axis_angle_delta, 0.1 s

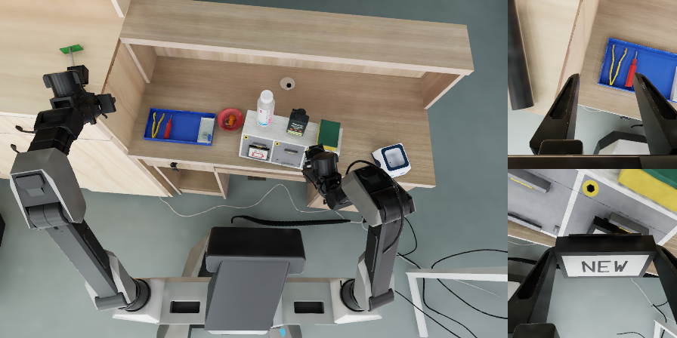R 392 -237 104, 68 -3 -73, 18 -96 21, 76. L 509 407 302, 69 7 -72, 15 -99 4, 44. Camera 54 -10 1018, 33 -1 -94, 0 -100 1

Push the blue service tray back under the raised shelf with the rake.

right position: -0.1 2.5 -0.5; rotation: 0.50 -0.53 -0.68 5.8; gripper: 3.5
left position: -1.2 3.7 1.0; rotation: 0.20 0.22 0.96 4.8; gripper: 4.5
